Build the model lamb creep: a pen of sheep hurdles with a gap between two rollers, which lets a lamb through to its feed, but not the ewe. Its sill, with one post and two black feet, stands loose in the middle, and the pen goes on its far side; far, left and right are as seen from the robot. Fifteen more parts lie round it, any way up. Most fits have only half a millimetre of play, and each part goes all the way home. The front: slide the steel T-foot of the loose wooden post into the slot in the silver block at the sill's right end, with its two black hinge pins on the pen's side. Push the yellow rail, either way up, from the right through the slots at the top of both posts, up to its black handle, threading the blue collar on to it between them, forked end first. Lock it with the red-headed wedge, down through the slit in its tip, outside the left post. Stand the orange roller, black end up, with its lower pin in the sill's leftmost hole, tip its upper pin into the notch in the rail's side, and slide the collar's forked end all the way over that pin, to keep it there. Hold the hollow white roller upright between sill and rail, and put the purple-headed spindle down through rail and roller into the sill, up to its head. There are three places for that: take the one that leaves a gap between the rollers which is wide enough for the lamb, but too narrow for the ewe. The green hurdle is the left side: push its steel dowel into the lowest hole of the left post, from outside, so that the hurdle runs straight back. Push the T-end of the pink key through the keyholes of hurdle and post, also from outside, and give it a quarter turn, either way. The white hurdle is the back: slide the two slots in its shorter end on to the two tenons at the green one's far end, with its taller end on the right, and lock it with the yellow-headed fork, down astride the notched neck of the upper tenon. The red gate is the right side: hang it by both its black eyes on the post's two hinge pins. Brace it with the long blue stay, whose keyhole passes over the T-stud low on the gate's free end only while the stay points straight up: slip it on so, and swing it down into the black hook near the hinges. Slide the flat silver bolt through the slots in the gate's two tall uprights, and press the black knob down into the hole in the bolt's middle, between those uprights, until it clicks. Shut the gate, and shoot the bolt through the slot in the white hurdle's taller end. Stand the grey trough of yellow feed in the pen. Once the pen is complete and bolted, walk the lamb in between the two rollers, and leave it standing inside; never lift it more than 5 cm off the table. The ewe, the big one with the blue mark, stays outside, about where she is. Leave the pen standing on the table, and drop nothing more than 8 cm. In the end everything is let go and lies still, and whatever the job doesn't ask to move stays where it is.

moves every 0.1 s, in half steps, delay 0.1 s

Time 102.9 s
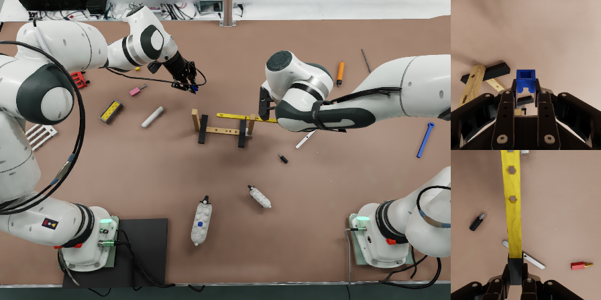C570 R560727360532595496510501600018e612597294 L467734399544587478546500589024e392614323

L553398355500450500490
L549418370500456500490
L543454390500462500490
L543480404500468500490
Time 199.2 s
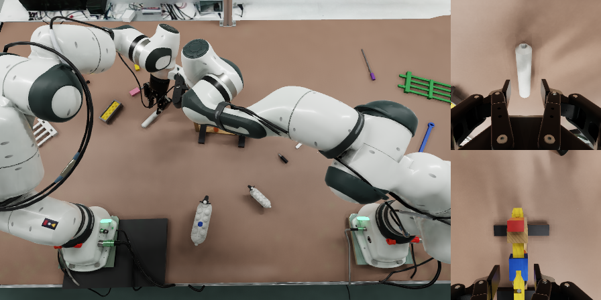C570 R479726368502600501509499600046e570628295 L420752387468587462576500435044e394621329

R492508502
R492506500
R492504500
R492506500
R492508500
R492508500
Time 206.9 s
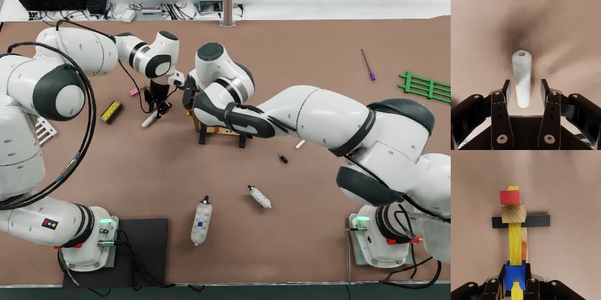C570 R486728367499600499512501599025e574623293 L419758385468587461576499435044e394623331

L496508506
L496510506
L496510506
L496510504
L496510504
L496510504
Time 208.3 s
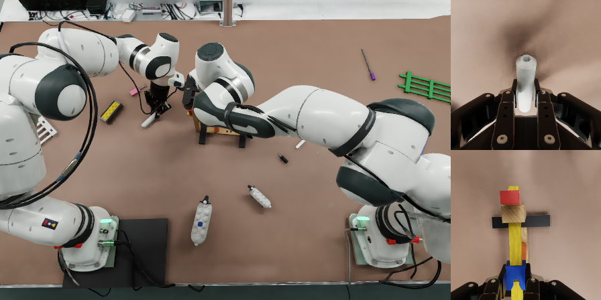C570 R486728367499600499512501599025e574623293 L419760385468587462577500436023e394623331

L500500502500500502479
L502500502500500500478
L502500500500500500478
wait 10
R500500502500502500514
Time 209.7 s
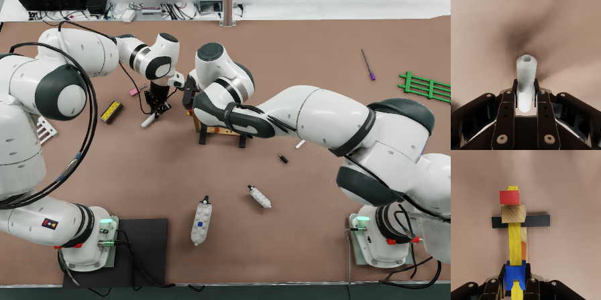C570 R486728367499600499511501599025e574623293 L419760385468587462577500436022e394623331

R500500502500502500512
R500500502500502500512
R496498502500500500507
R486484502
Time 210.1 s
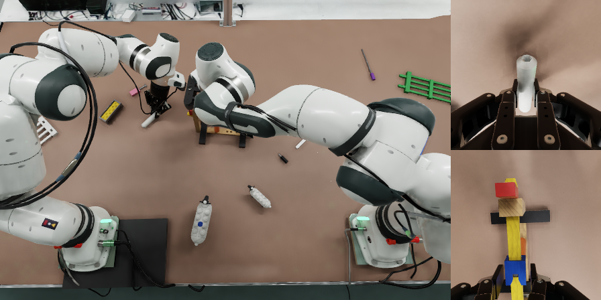C570 R488729367501600499512501599037e574623293 L419760385468587462577500436022e394623331

R482472498
R484458500
R486446504
R500440520502504504500 L500482500
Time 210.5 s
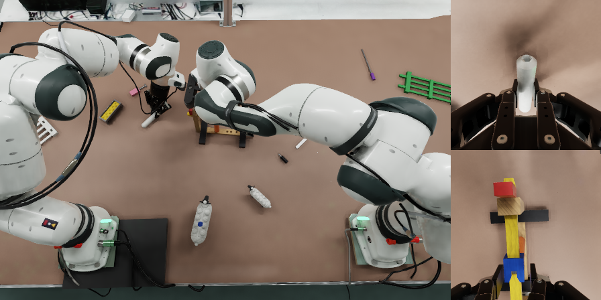C570 R489727367501600499512501599037e574622294 L419760385468587462577500436022e394623331

R512440536504506504500 L500464498
R539450570506512504500 L498430480504498502490
R563462597508518504500 L496398460508496504490
R595480617510524506500 L499364416524492508490
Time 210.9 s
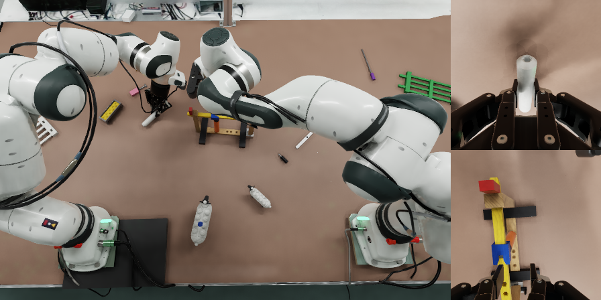C570 R493719374501600501516499599037e577619295 L420758386468587463577501436022e394621329

R619496625512530506500 L501340376536488510490
R637508621514534508500 L515346348556482515490
R645514611516536510500e556458521 L528360336570478515490
R651520595518538512500e560452515 L537396350576476511490
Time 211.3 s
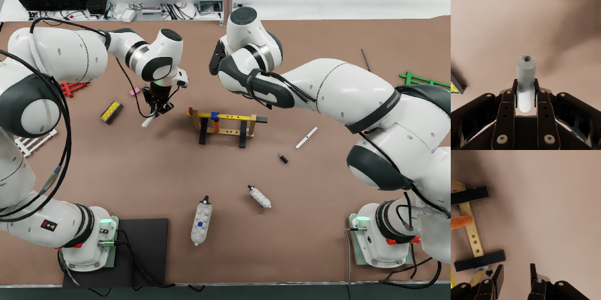C570 R513719395502600506532494595037e581617299 L426739375465590476581516444022e392607314

R653520583518540514500 L543426370576476507490
R657522572518540516500 L545454400574476501490
R661522568518540516500 L549472422570474497490
R663522564520542518500 L555484441566476493490
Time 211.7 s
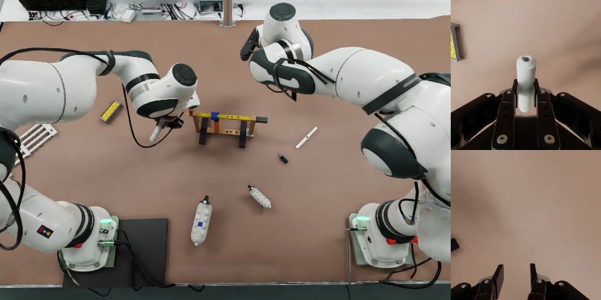C570 R539725410501599514551487585037e588613303 L437728357461592508586539466022e389595290

R663524562520544520500 L560488451562476491490
R663524558520544522500 L564492459560478489490
R665524558520544522500e558480529 L568494463560480485490
R667522558522542522500e562484537 L576500467560482483490
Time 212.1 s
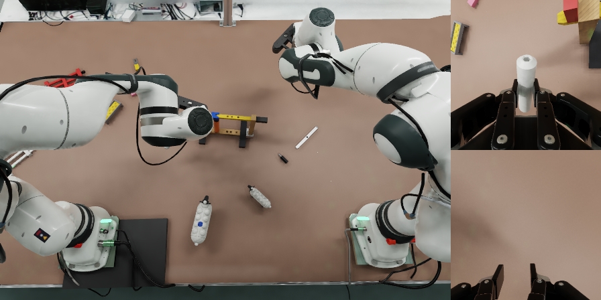C570 R567731421500597523569483570037e594610306 L449726350463586534590542491022e391594284

R669522556522542524500 L580506469558480483490
R670520552522540526500 L592516475558480481490
R672518550522538524500 L608520485560480479490
R676516546522536522500 L636536501560482475490
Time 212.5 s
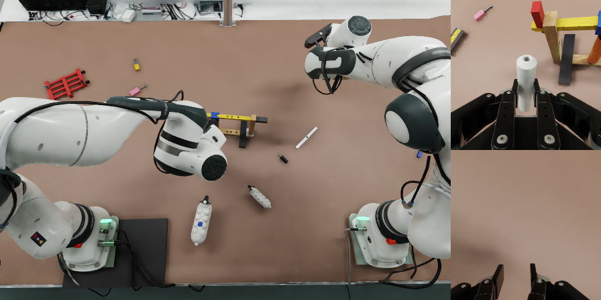C570 R596737429498595531585485551037e603609313 L462726345468575558594531512022e398596284

R678514542522534522500 L654550513560484473490
R682514532520532520500 L650560525548486476490
R688514524520532518500 L636568537538488482490
R686512514518530516500 L606562547526490488490
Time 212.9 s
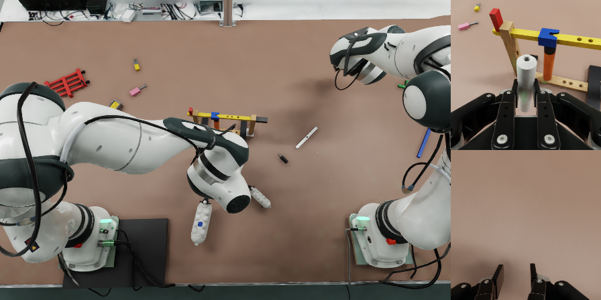C570 R624743433494592539594492533037e615610322 L484730345475558577597510524022e415606292

R678510510518528514500 L581550555520492492490
R656506505516522512500e604506521 L558534553514494496490
R636506503514518508500e592508515 L542520548510496498490
R610510503512514506500 L526510540508498500490
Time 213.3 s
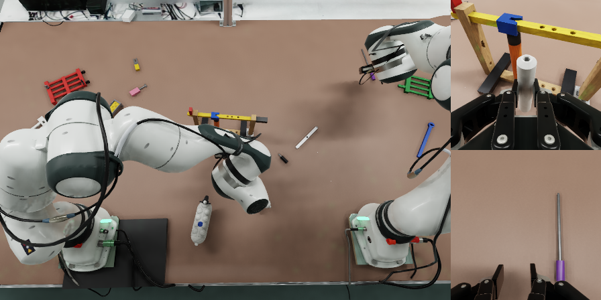C570 R651746432492589545598499520037e631611326 L497739352475552582596502528022e428620298

R590516503510512504500 L516504534506498500490
R558526511508510502500 L506502528
R534538518506506500500 L502500524
R514534522 L498500520
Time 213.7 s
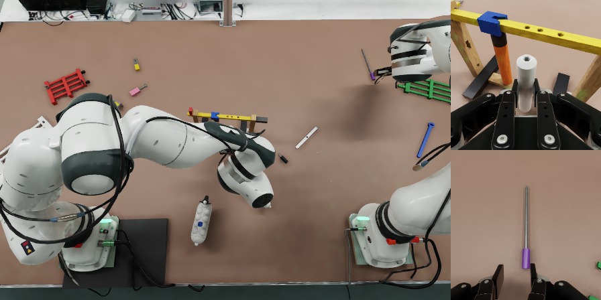C570 R665747429492587548599501514037e640611327 L501741356475551582596500529022e431624299

R506526524 L498500518
R506516522 L496500514
R510508518 L496500510
R512504516 L494500506
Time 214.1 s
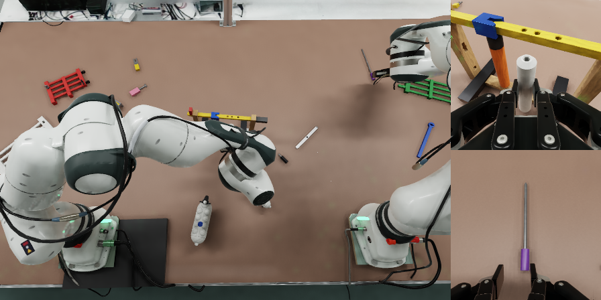C570 R665751430491587548599502514037e641614329 L501742358475550583596500530022e431624300

R512504514 L494498504
R512506512 L496498504
R510506508 L498498502
R506506504
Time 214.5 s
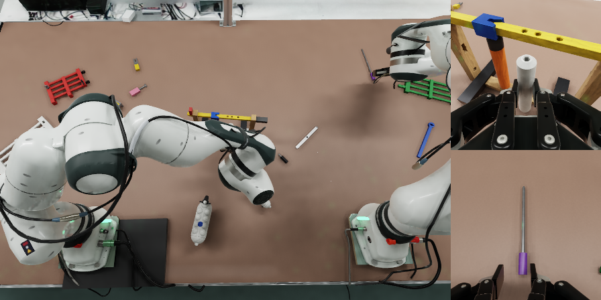C570 R666751432492586550599501514037e641614330 L501742359474550583595500530022e432625300

R502504500
hold
hold
R500496498
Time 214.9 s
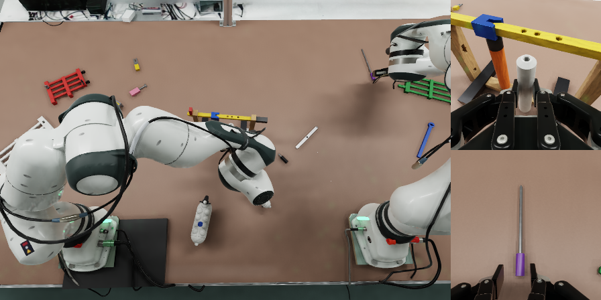C570 R666752432493586550599500513037e641615331 L501742359474549583596501529022e432625300

R500496498
R500496498
R500496498
R500496498
R500496498
R500496498
R498496498 L500498504
R498496498 L502500510502500498490
R498496498 L504500514
R498496498 L506500518504498496490
R498496498 L508500518
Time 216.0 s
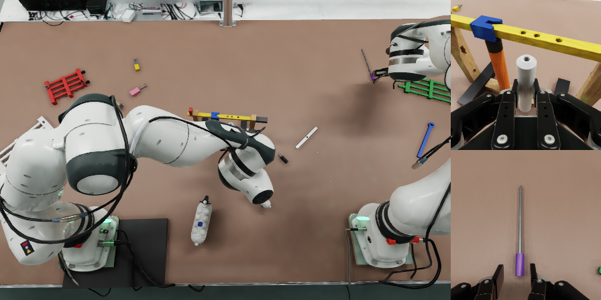C570 R666752433493586550599500513037e641615331 L501742360474549583596501529022e432625300

L508502518
L508504518
R498500496 L508508518
R498502496 L506508516
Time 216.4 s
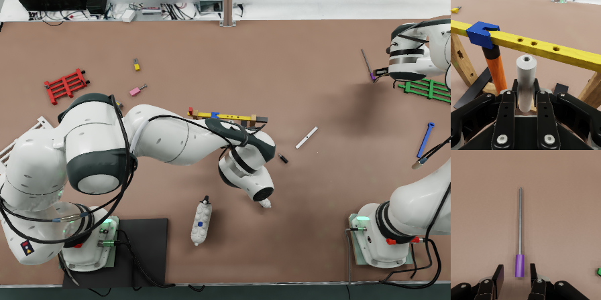C570 R666751433493586550599500513037e641615331 L501741363474548584596500529022e432625300

R498502496 L506510514
R498502496 L506510512
R498502496 L506510512
R498502496 L506510512
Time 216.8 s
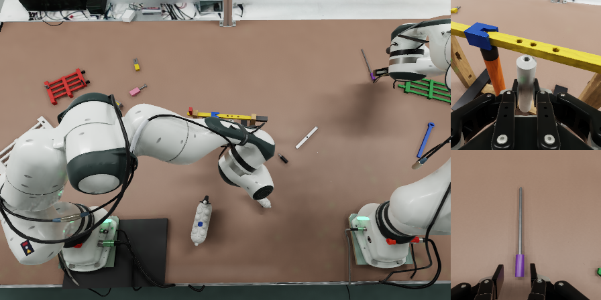C570 R666751433493586550599500513037e641615331 L501741363475549584596499529022e432625300

L506510512
L506508514
L506508514
L504508510
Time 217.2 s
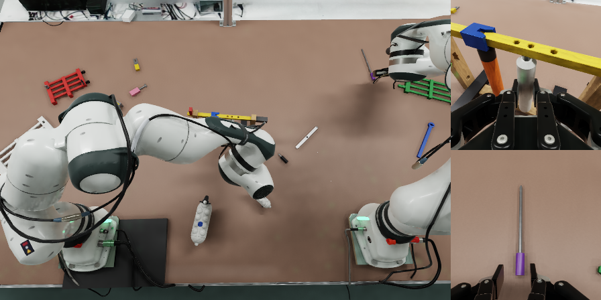C570 R666752432493586550599500513037e641615331 L502741365475548584596499529022e432626301

L502506504
L502504498
L502502496
L500502496
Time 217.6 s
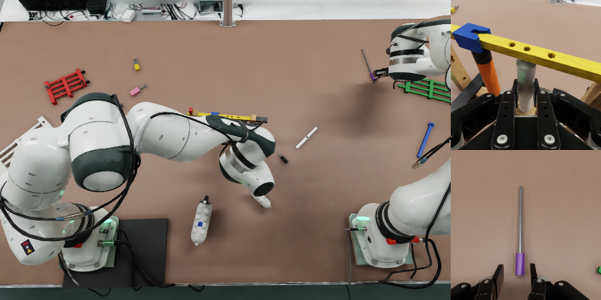C570 R666751432493586550599500513037e641615331 L502742366474548584595499530022e432627301

L500502496
L500502498
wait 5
R500508504
R500518506
R500528510
R502540512
R502546516
R504546520
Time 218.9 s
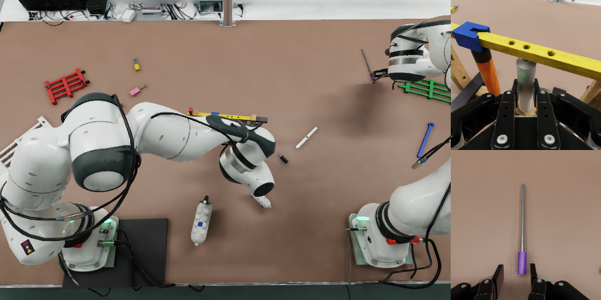C570 R665753432492586550599501514037e641616331 L502742366475548584595499530022e432627302

R506542526
R508536528
R510528526
R510524524
